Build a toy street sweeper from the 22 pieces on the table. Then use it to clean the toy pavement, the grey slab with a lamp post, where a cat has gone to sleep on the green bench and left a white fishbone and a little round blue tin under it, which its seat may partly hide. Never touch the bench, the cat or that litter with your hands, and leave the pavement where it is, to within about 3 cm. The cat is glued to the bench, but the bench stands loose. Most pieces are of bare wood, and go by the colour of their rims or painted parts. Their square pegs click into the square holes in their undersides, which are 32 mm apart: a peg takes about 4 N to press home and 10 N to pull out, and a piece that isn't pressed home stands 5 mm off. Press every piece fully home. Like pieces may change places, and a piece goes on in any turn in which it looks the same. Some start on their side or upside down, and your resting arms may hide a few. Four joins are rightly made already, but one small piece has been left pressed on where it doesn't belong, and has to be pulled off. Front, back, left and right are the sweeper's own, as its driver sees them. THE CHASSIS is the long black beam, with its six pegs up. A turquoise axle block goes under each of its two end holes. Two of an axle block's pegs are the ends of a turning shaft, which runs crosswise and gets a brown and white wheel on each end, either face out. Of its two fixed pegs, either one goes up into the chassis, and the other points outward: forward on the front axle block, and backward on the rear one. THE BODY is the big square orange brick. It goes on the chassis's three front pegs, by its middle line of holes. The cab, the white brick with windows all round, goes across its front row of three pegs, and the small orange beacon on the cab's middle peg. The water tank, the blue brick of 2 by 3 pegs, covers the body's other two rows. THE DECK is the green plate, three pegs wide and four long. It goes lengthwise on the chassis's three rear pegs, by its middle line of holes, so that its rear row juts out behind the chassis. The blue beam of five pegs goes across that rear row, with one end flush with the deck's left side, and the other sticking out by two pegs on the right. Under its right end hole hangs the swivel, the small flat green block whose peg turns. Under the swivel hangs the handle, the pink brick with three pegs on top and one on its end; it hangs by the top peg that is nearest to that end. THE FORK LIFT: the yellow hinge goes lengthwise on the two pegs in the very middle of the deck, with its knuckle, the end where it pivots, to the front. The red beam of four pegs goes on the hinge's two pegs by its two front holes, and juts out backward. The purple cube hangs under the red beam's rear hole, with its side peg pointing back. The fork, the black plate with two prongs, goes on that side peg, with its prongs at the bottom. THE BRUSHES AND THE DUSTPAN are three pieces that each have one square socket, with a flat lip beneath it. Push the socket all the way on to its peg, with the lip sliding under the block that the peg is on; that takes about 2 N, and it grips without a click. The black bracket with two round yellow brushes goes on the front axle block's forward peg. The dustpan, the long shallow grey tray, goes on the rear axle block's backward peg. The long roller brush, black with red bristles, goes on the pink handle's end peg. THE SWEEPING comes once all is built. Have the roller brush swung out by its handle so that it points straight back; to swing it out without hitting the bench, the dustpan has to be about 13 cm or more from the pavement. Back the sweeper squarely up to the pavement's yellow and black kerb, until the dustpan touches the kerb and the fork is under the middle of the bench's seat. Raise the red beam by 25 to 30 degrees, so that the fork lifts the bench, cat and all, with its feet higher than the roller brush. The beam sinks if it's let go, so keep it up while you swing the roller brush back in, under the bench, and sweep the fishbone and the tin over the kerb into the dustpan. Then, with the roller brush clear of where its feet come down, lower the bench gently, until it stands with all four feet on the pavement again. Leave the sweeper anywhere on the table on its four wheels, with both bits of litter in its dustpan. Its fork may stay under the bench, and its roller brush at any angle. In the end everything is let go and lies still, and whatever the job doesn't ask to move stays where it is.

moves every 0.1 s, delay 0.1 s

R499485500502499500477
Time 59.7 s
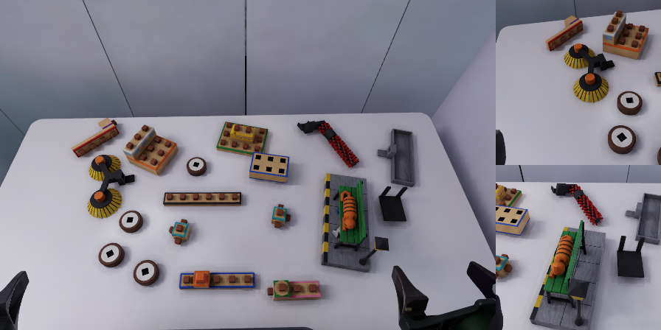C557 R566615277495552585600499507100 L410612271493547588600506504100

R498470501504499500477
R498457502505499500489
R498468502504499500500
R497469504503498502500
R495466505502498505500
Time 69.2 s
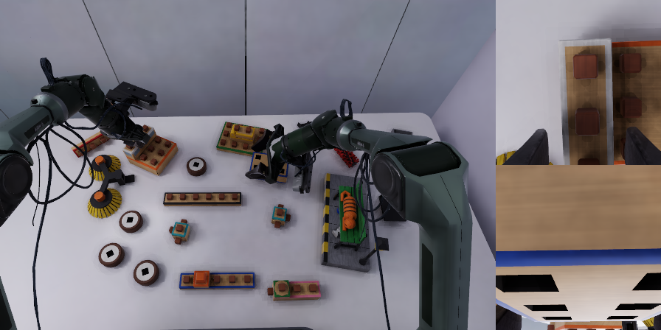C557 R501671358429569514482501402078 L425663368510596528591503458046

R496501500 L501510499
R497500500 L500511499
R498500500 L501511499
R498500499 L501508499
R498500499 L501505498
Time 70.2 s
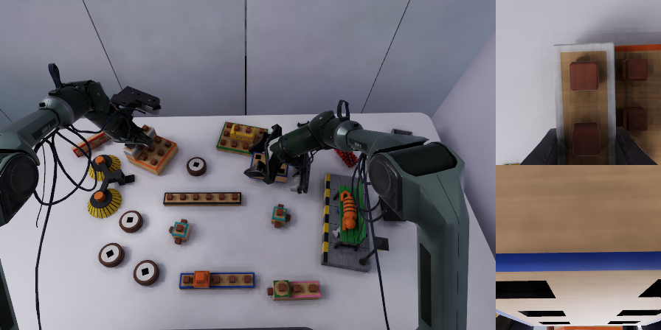C557 R500672358429569514482502402063 L426667369510596527591503458031

L499502498
L500502498
L500502498
L500502498
L500502498
L500502498
L500502498
L499502498
L500502498
L500502498
L500502498
L500502499
L499502498
L499489499
L499477499
L492463495500500500490
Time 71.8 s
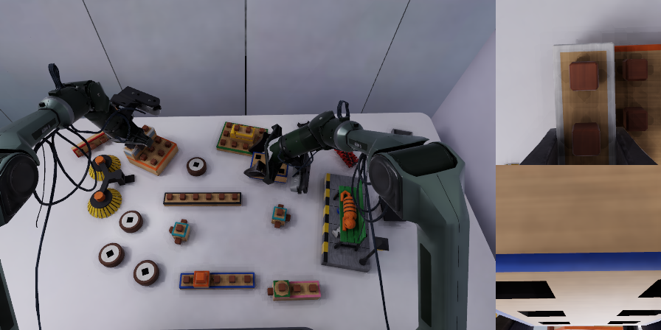C557 R500672358429569514482502402063 L426667368510596527590503457031

L485449493502500500490
L470440489506501500490
L457436487509502500490
L454447483509502501490
L457459481507502501490
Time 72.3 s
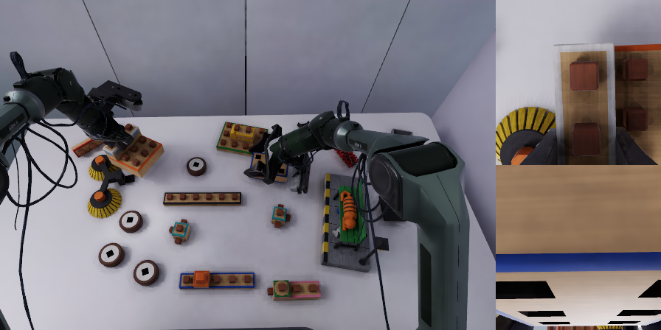C557 R500672358429569514482502402063 L417655360511597523590501456031

L462467481506502501490
L476473489506502501490
L476475488506501501490
L474478484506501501490
L469478479506501501490
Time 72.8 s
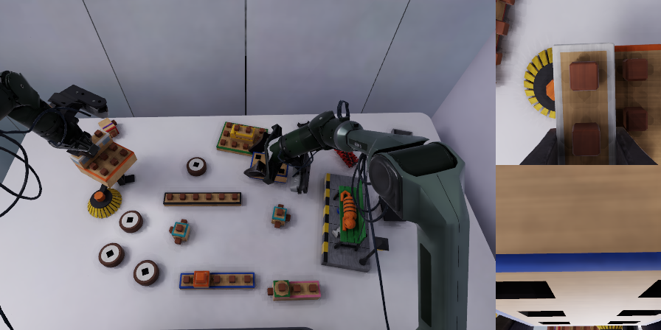C557 R500672358429569514482502402063 L405650350511597523589501453031

L474479488507501501490
L476481488508501502490
L476484484508501502490
L473486478507501502490
L477485487507501502490
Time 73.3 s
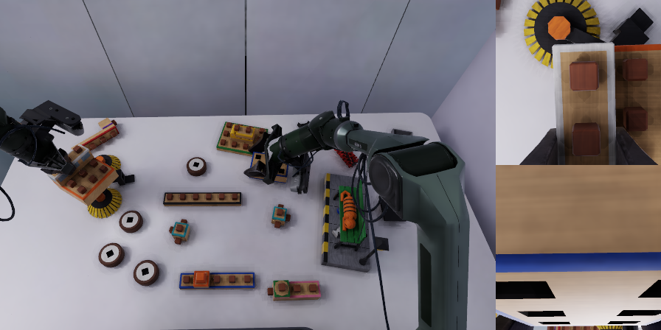C557 R500672358429569514482502402063 L396650338513597522588499452031

L478487486507501502490
L479489482507501502490
L478492475507501502490
L481491484507500503490
L482493484507500503490
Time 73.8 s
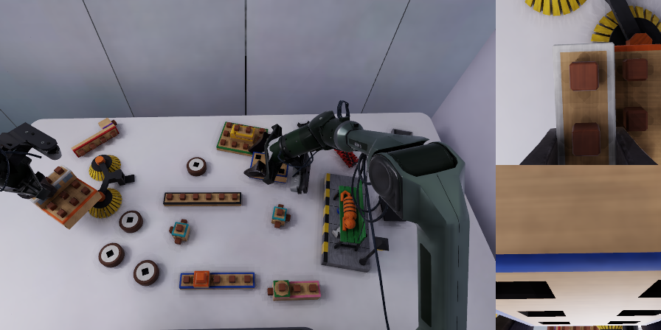C557 R500672358429569514482502402063 L389653325514597522587498450031

L483495481506500503490
L483498474506500503490
L485496483506500503490
L487498483506500503490
L488500484505500503490
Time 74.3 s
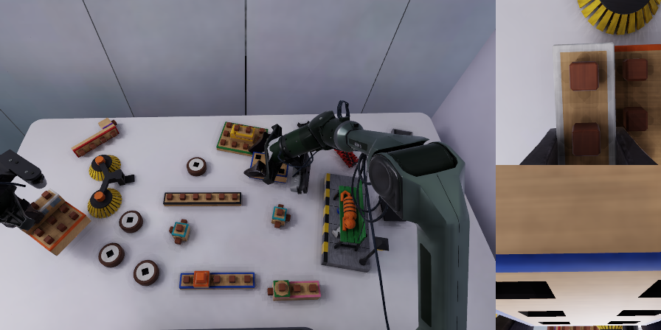C557 R500672358429569514482502402063 L385657313515596522586498450031

L489502482505500503490
L489501485505500504490
L490496494505500504490
L490497501505500504490
L490499505505499504490
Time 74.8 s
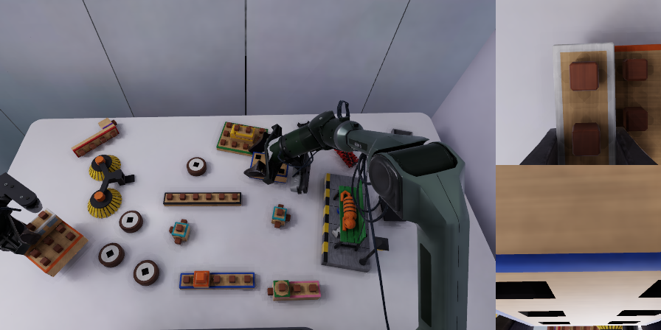C557 R500672358429569514482502402063 L385661304516596523586498449031

L491500505505499504490
L492501505504499503490
L492501505503499503490
L492502505503499502490
L492502505503499502490
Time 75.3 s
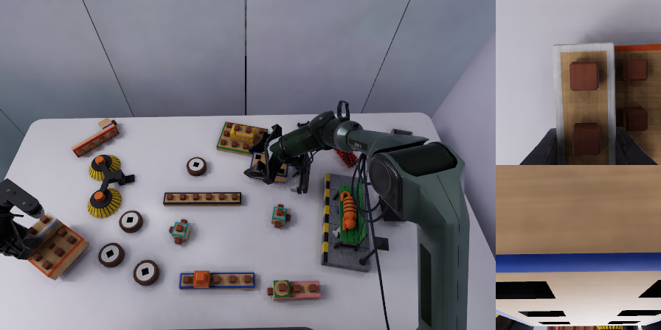C557 R500672358429569514482502402063 L384664303514596524586500450031

L492502505503500502490
L492499506503500503490
L492496506503499503490
L492494507503499503490
L492493507503499503490
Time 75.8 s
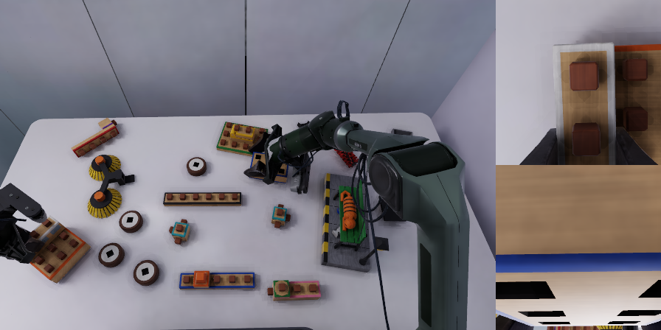C557 R500672358429569514482502402063 L384667302515596524586500449031

L492493507503499502490
L492493507503499502490
L493493507503499502490
L494494507502500502490
L495495505
L497496503
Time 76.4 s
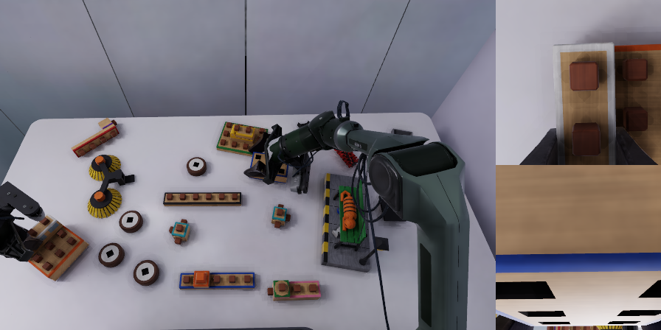C557 R500672358429569514482502402063 L383666303513596526586501450031

L499498501
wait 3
L500503499
L500506498
L500506498
L500508498
L501509498
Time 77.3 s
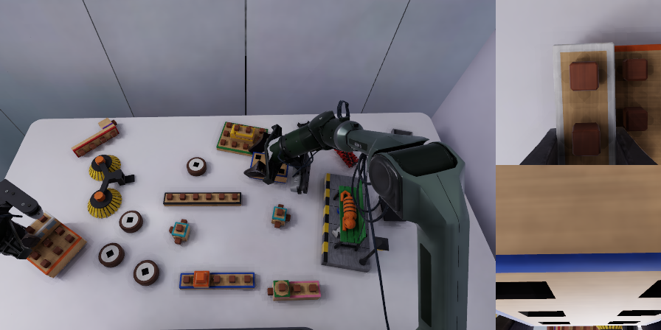C557 R500672358429569514482502402063 L382665304512596527586503450031

L502509497
L503509497
L503508497
L503507497
L503507497
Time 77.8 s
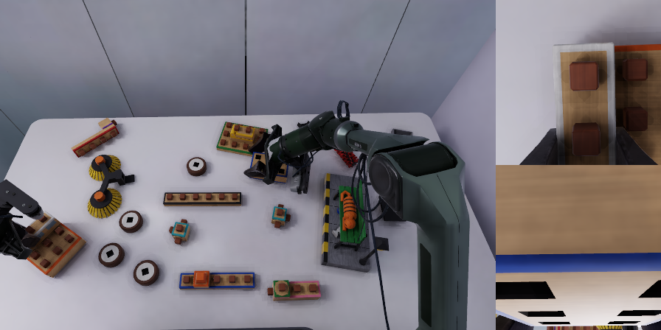C557 R500672358429569514482502402063 L381666304511596527586504449031

L503507497
L503505497
L502503498
hold
hold
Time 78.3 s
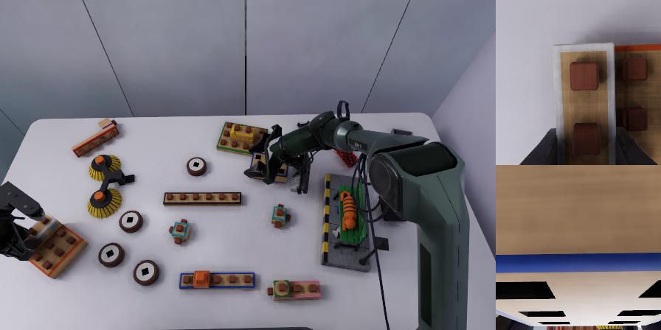C557 R500672358429569514482502402063 L382667304512596527586503450031

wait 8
L501501499500500500516
L501501499500500500516
L501501499500500500513
L498499501
L498498502
L498498502
L498498502
R500488500 L498498502
R500477500 L498499502
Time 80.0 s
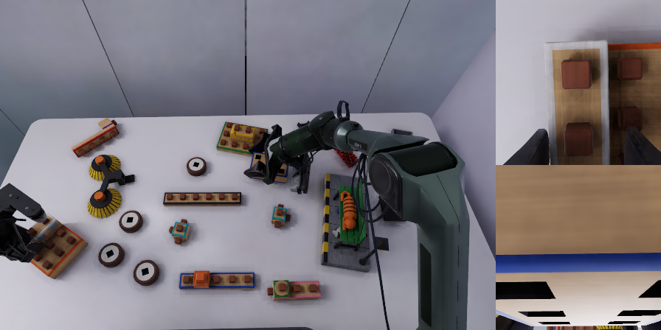C557 R500672358429569514482502402063 L382668303513596526587502450045

R499464496502495499490 L498499502
R497454493505491499490 L498499501
R497464495505492499490 L499499501
R499464492507489497490
R502463488509485495490
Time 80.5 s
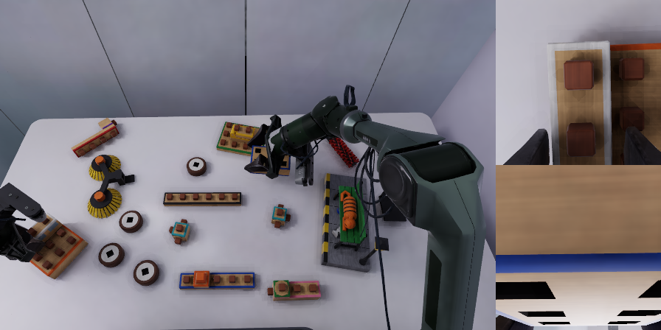C557 R499661354429570509491504400063 L382668303513596526587502450045

R502470491507488496490
R506469491509487495490
R510470489511486493490
R515470487514484490490
R519471487515483488490
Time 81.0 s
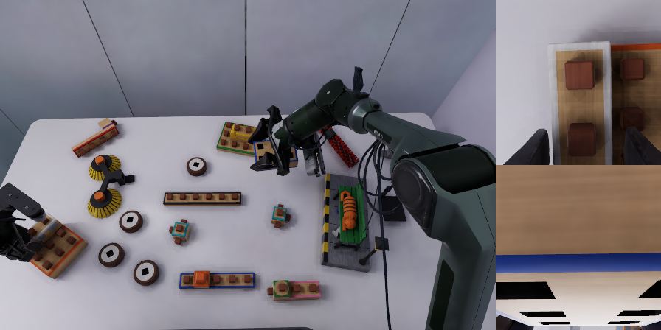C557 R502650348433574503511513401063 L382668304512596526587503450045

R523477489515484486490
R525482490515485485490
R527486493516486485490
R528488495516486485490
R529489498517487484490
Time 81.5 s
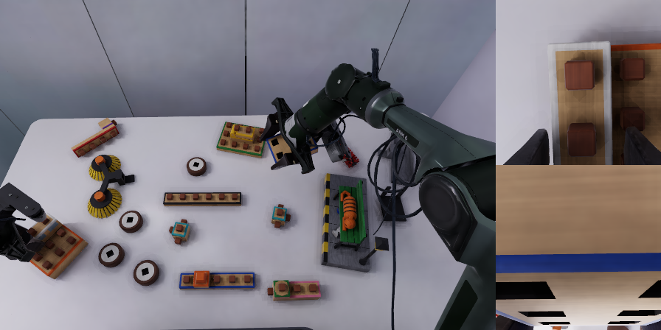C557 R512643343447585504535527410063 L382668304512596526587503450045

R529490501517487484490
R529491504518487484490
R529492508519488485490
R528492510520488485490
R528491511520488485490
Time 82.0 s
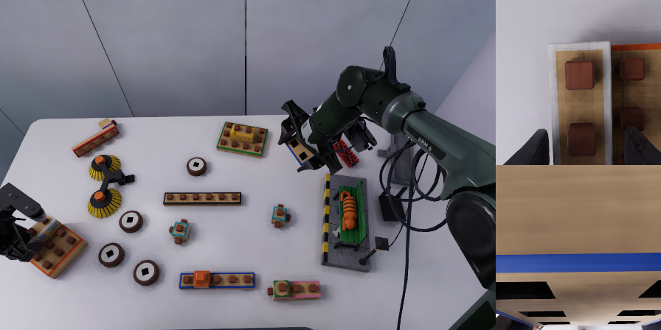C557 R524641341464593512557532424063 L382668304512596526587503450045

R526490512520487485490
R525490513520486485490
R523489514519486485490
R521489515519486485490
R519488515519485485490 L498488497
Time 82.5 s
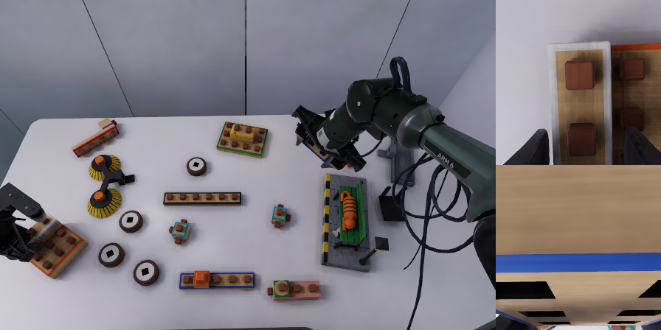C557 R535640343479594526576532443063 L382668304512596526587503450045

R517488516520484485490 L496477495
R515487515520484486490 L494466492499500503500
R513486516519483486490 L494461489498499506500
R510485515519483487490 L491463492498497513514
R507485515519482487490 L487467496500496518514
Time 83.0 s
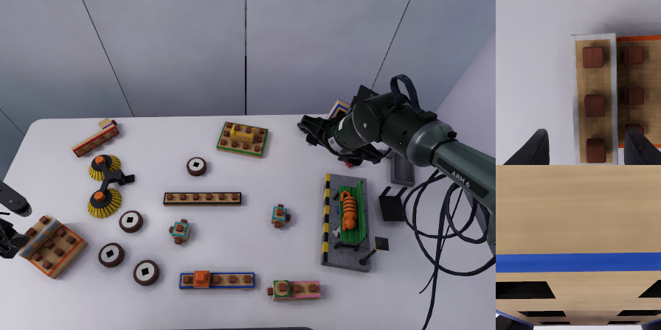C557 R543639346490591541591525466063 L379656302506596528586510450049

R504485514518482487490 L485472505504497520507
R502485514518481487490 L484474512507498521500
R499484513518480487490 L486474520511500521500
R497484512518480488490 L489475524514501520500
R494484511518480488490 L495475527516503518500
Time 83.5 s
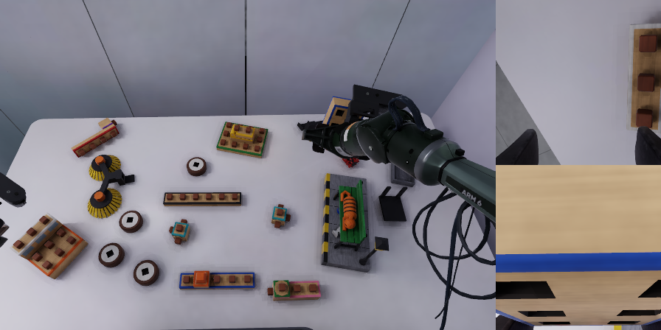C557 R546638348494584555599512493063 L373643306478591536581537455059

R491484510518479489490 L500475530517504516500
R488484508517479489490 L507473532518507514500
R486483507517478490490 L512472533519509512500
R488485506513485494490 L510481523514507508500
R487485505513485494490 L515482522514507506500
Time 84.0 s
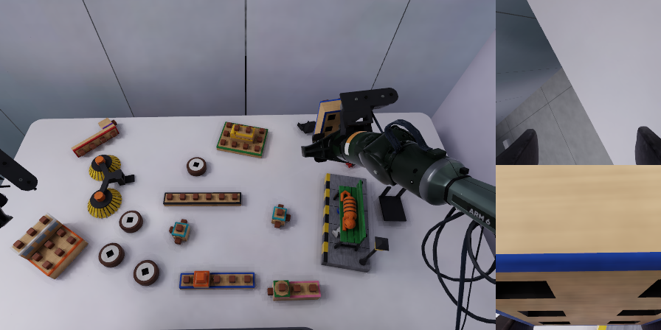C557 R545636349490575565598496519063 L373631319464573558567563461059

R485486504513483494490 L520481523515509505500
R486486504512486495490 L518484520512508504500
R483486503512484495490 L523483520513510503500
R482486501513484495490 L528482520514512502500
R482487501511485497490 L526484517512511502500
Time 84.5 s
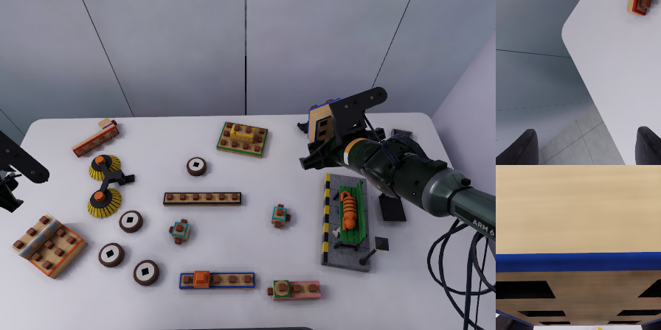C557 R542635349485570570592484536063 L379624327467559573558574466059

R480487499512484497490 L530484516512512501500
R478487498512482496490 L535483516512513500500
R480487498511484496490 L532486513511512500500
R478488497512483496490 L535486511511513499500
R477488495512482497490 L539486509511515498500
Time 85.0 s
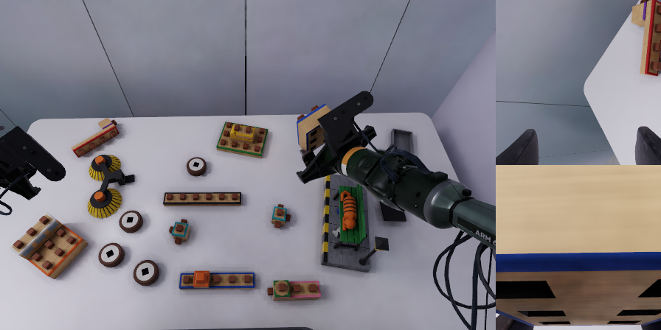C557 R536635347476565572582473551063 L390617334479546586551581470059

R478488495511484498490 L537488508510514498500
R476488494511484499490 L540489506509515497500
R475488492512483498490 L543489503509517497500
R476488492511484499490 L541491501508515497500
R475488490511483499490 L543491499507516496500
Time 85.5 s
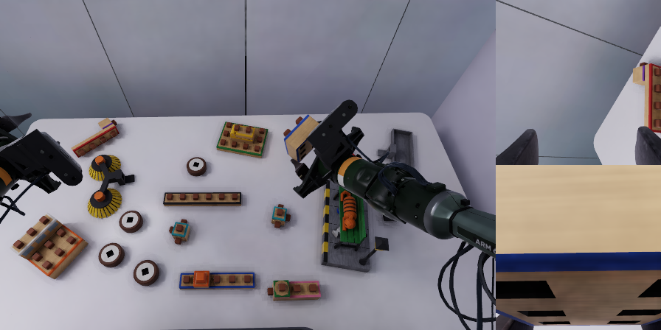C557 R529635343465560572568463564063 L405612338497534594546584471059

R474488489511482500490 L545492496507517496500
R475488489511483500490 L541493495506516495500
R474488487511482500490 L543495492505517496500
R473489485511482500490 L546496489504518495500
R474489486510483500490 L543497489504516495500
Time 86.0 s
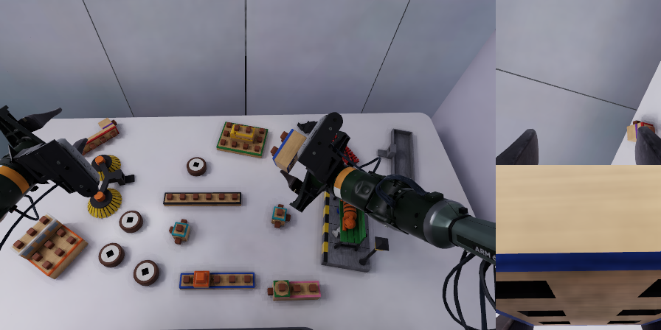C557 R522635338453555569553455572063 L421609338518525595543585469059

R473489484510482501490 L543498485503517495500
R473489483510481501490 L543499482503518495500
R475490483510483502490 L540499482502517495500
R474490481510482502490 L541501479501518495500
R473491480509482502490 L542502476500518495500
